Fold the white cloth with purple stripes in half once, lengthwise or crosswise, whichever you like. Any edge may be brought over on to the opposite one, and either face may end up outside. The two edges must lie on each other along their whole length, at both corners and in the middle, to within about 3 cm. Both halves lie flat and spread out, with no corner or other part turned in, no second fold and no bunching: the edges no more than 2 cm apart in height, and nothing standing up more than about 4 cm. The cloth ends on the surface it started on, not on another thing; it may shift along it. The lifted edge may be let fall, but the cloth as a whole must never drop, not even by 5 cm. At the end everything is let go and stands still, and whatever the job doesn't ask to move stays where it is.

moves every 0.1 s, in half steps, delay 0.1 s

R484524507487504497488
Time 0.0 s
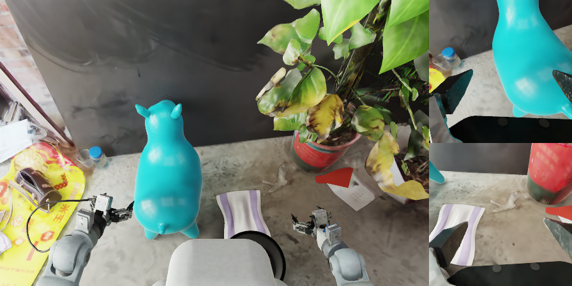C561 R581835367476559577596501529102e602767221 L417795366521558579597500475102e385752217

R465548515475506496488
R459530519484502497491
R464530519483504496485
R463550517474508494488e497532564
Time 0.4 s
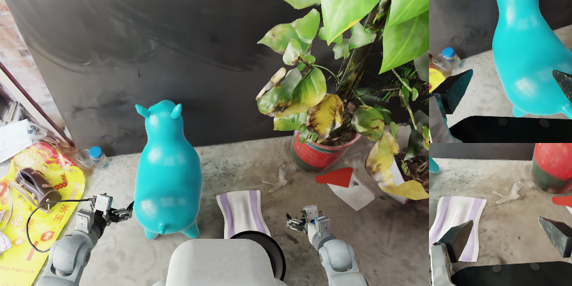C561 R576844369482572567597502524087e602772229 L417795366521558579597500475102e385752217

R464534519481504498491e508520558
R465536518483502496486
R463550517474506494488
R467540512479502494491e571464609
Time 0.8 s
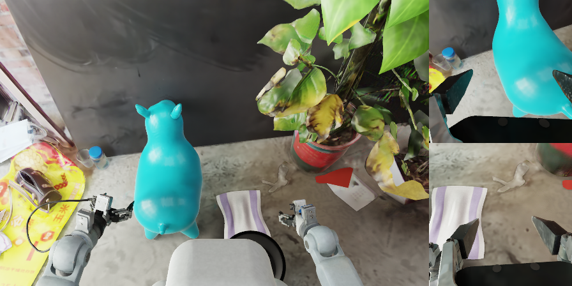C561 R567853372486582555598505517069e606773244 L417795366521558579597500475102e385752217

R472540516481500492486
R460554514474504494488
R471536517482502493491e514482607
R476536520483502492485
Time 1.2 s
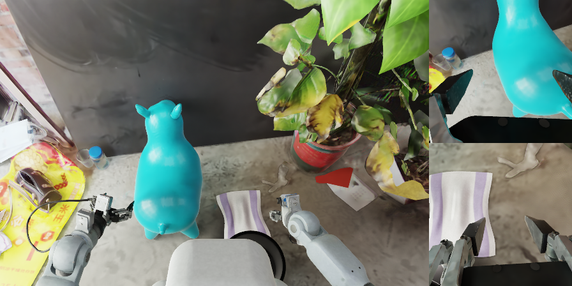C561 R561861375491590543599503515055e613769267 L417795366521558579597500475102e385752217

R469554516478504492487
R471542517484502495492
R478542518487502494491
R479552514485504496492e468500572
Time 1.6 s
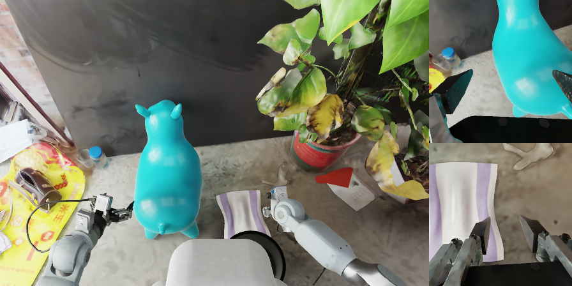C561 R555870377495595532599501512041e609769283 L417795366521558579597500475102e385752217

R476548514487502497494
R490542512493502497500
R491536508
R493532505e492488535
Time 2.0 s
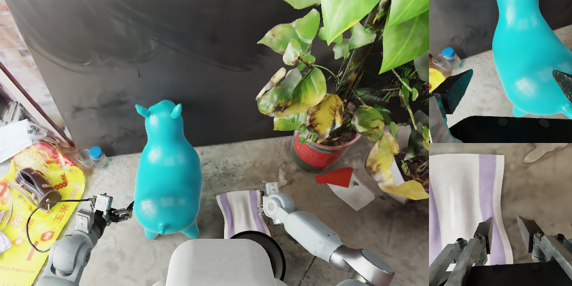C561 R551879379496597526599501510036e604769292 L417795366521558579597500475102e385752217

R493524505e499480540
R501518506
R500516503
R496516502
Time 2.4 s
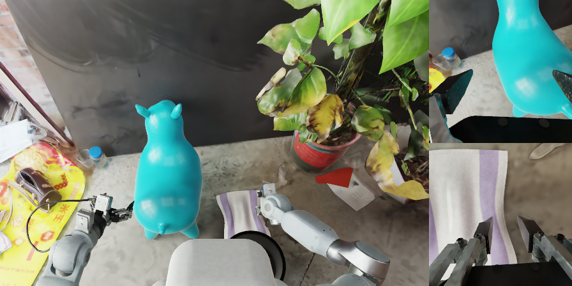C561 R549883380496597525599501510036e603768298 L417795366521558579597500475102e385752217

R495514503498500499500e496482533
R495514503e497478539
R502510507
R503508503
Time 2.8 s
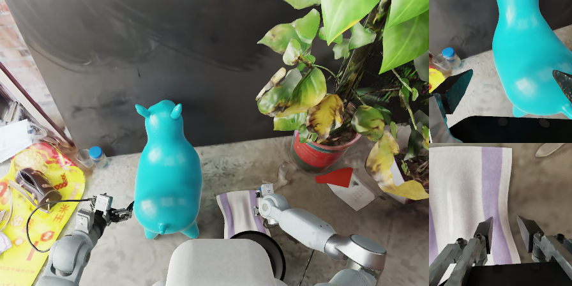C561 R548885380497597525599501510036e602766301 L417795366521558579597500475102e385752217

R500504500
R500500500
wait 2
R499506502
R500512503
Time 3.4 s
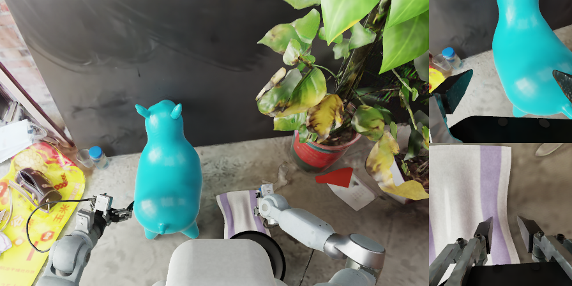C561 R548886380497597525599501510036e601766302 L417795366521558579597500475102e385752217

R500512503
R502512504e497486523
R501512506e496482527
R505510507
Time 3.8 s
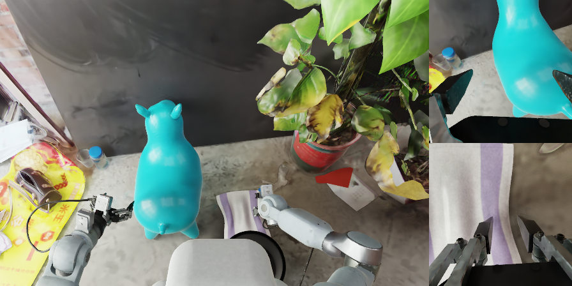C561 R548888381496597525599501510036e600765304 L417795366521558579597500475102e385752217

R505512504
R500514503
R500510503e493492518
R502508501e495488519
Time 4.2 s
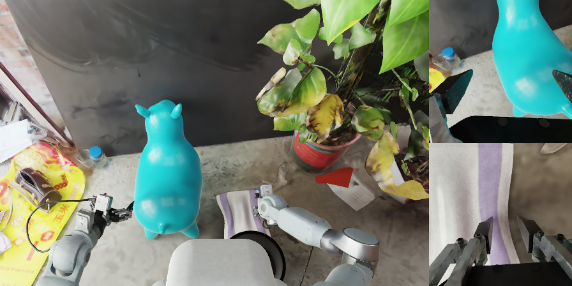C561 R548891381496597525600501510036e599765306 L417795366521558579597500475102e385752217

R505508504
R502510501
R500508500
R500500500
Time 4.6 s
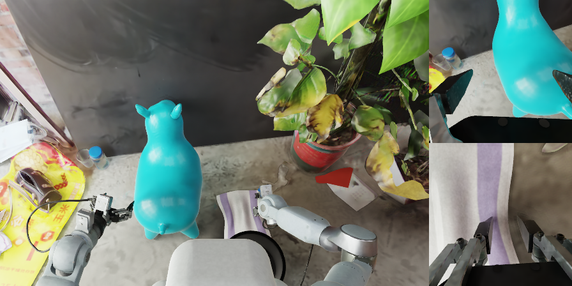C561 R548892382497597525599501510036e598763308 L417795366521558579597500475102e385752217

hold
hold
hold
R500502500500500500464
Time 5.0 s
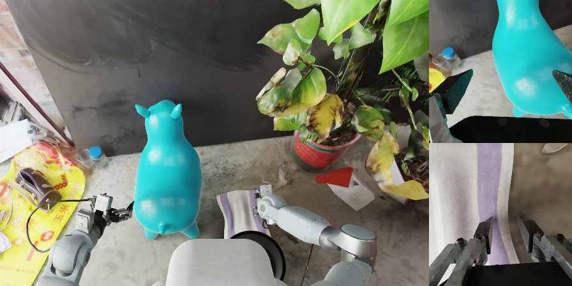C561 R548892382497597525599501510036e598763308 L417795366521558579597500475102e385752217

R500502500500500500464
R506502499498500499475
R500502497500500500492
R501500498500500500492
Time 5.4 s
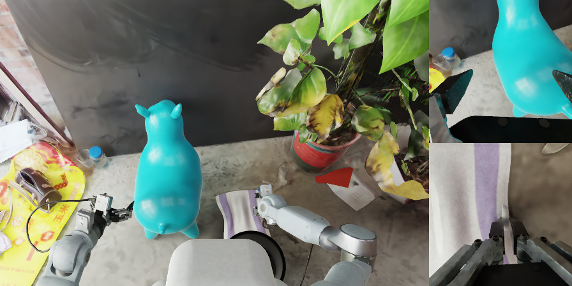C561 R548892382497597525599501510009e598764308 L417795366521558579597500475102e385752217

R500500497500500500492
hold
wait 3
R496468499
R490436500499502502492
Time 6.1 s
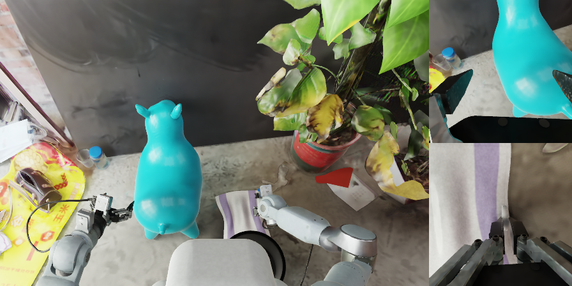C561 R549890381498597524599500510009e600762308 L417795366521558579597500475101e385752217

R472418506501500506492
R458416507502498507492
R446426500501496508492e516470515
R439434499501496508492e508470522
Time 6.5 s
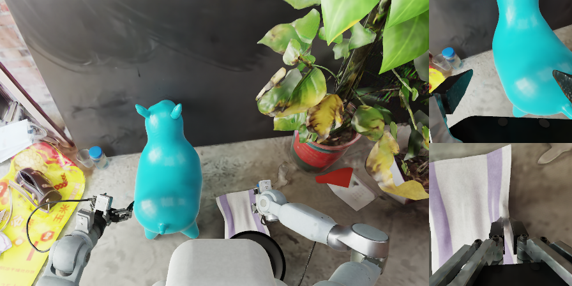C561 R542875380494597523599504510009e604758308 L417795366521558579597500475101e385752217

R434450498501496508492
R428464496500496510492
R450480498499498507492
R447492498501498508492
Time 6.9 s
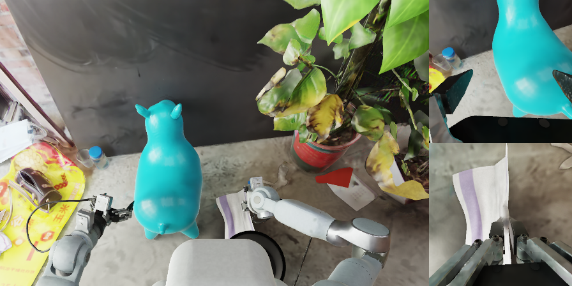C561 R530868379488597523599510513009e603756311 L417795366521558579597500475101e385752217

R438500497501496508492e478498524
R446502497499498507492e480492525
R457518499501498506492
R452534499499498507492
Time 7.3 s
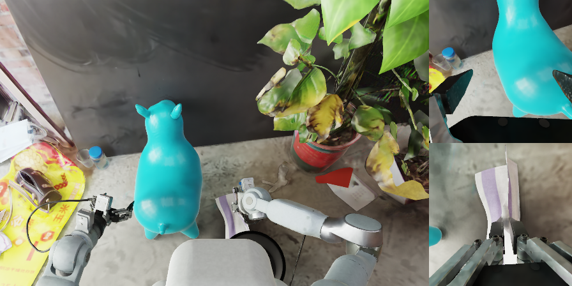C561 R520869378482596523598515514009e599757314 L417795366521558579597500475101e385752217

R461528494
R474534497500500503492
R477544502502500504492
R477546497e470510512
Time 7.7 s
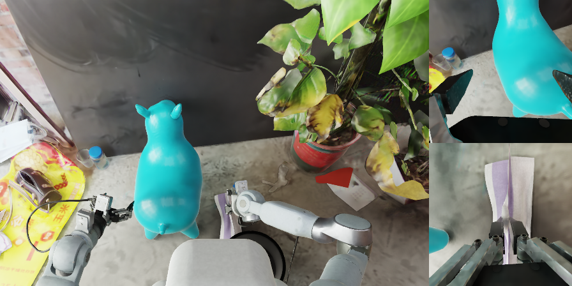C561 R511877377478595522597519516009e594760316 L417795366521558579597500475101e385752217

R492528501e482498513
R499520504
R498522506
R501526506500500500492
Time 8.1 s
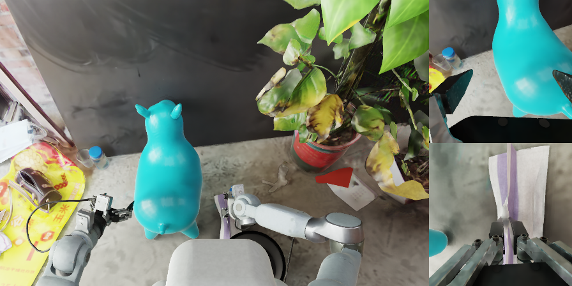C561 R509882376477595521597520516009e590761317 L417795366521558579597500475101e385752217

R505524504
R512520504
R509520502
R499516502
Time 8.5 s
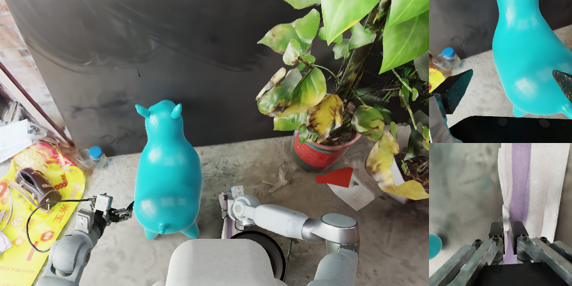C561 R510886376477595521597520516009e588763317 L417795366521558579597500475101e385752217

R497516503
R499512504
R500506503
Re499492507
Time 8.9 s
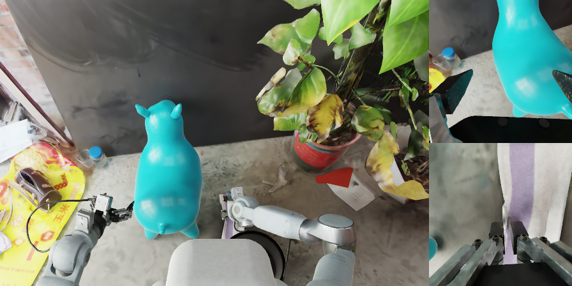C561 R509888376478595521597519516009e586764317 L417795366521558579597500475101e385752217

Re499492507
R499498504
R498498506
R499498504
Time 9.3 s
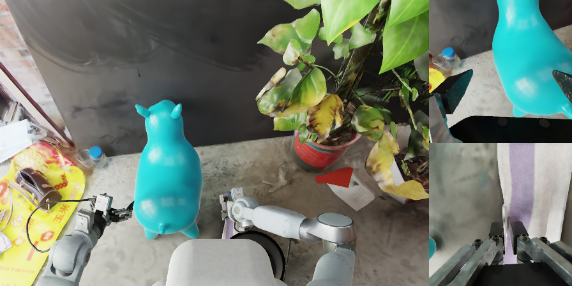C561 R509889376478595521597519516009e586763318 L417795366521558579597500475101e385752217

hold
hold
hold
hold
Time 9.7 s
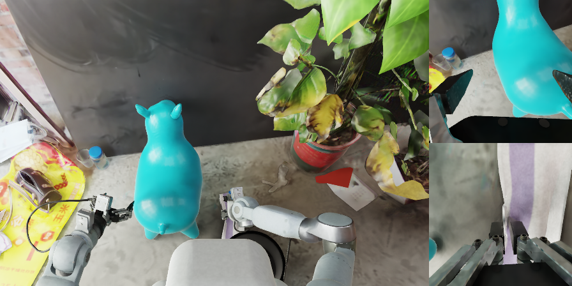C561 R509888377478595521597519516009e586763318 L417795366521558579597500475101e385752217

hold
R500500500500500500524
R500500500500500500524
R500500500500500500519
R500500500500500500506
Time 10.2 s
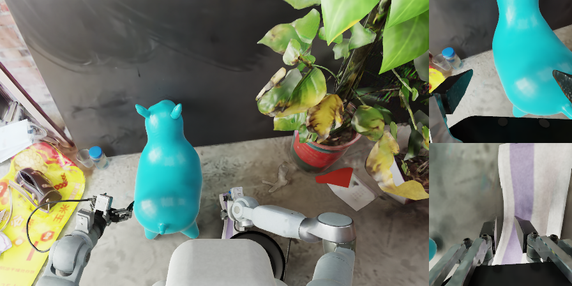C561 R509888377478595521597519516031e586763318 L417795366521558579597500475101e385752217

hold
hold
hold
R512466502500500500508
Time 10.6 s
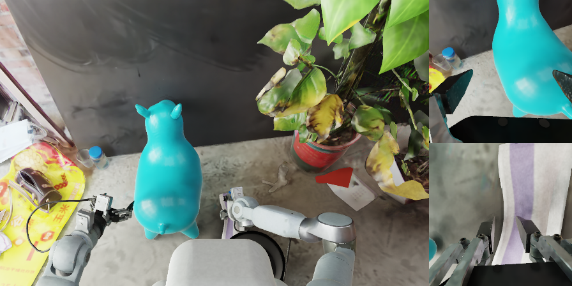C561 R509888377478595521597519516031e588762318 L417795366521558579597500475101e385752217

R523430503500500500508
R531412510502500501517
R529412508500498503513
R539418506500498503520
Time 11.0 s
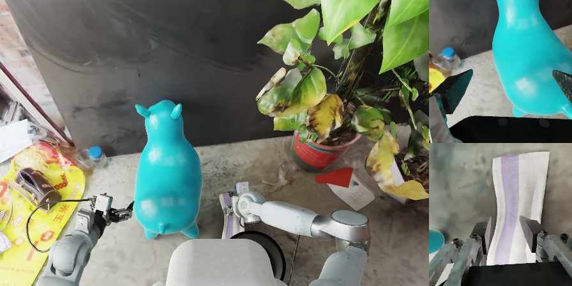C561 R516874377478595521597519515048e597755317 L417795366521558579597500475101e385752217

R544418510502498501514
R546420509500500500521
R544418510500500500515
R525450507503498500510
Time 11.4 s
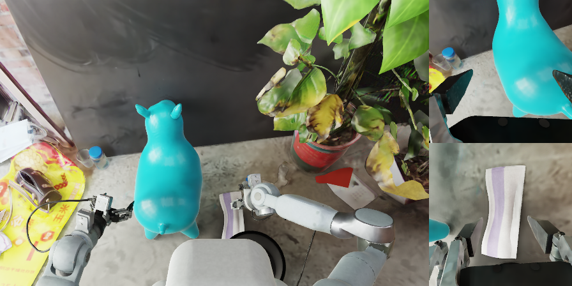C561 R526858378477595520597520515072e607748315 L417795366521558579597500475101e385752217

R505480504
R497498497
hold
hold
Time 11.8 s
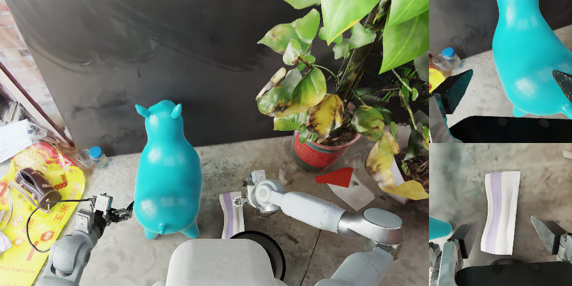C561 R526856379477595521597520516074e610745314 L417795366521558579597500475101e385752217

hold
hold
hold
hold
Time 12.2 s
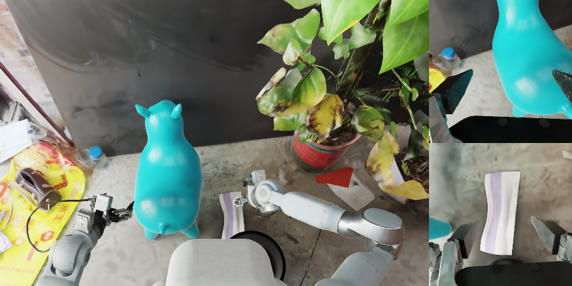C561 R526856379477595521597520516074e610745314 L417795366521558579597500475101e385752217

hold
hold
hold
hold
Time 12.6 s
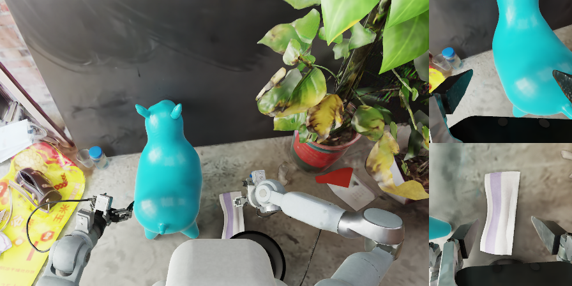C561 R526856379477595521597520517074e610745314 L417795366521558579597500475101e385752217

hold
hold
hold
hold
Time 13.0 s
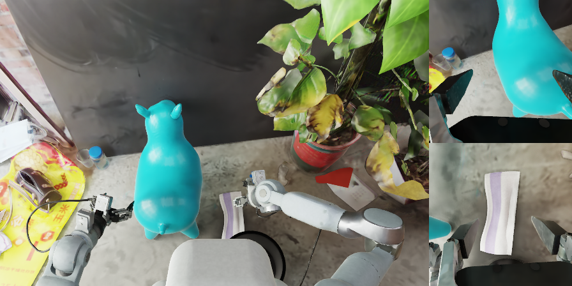C561 R527856379477595521597520517074e610745314 L417795366521558579597500475101e385752217

done
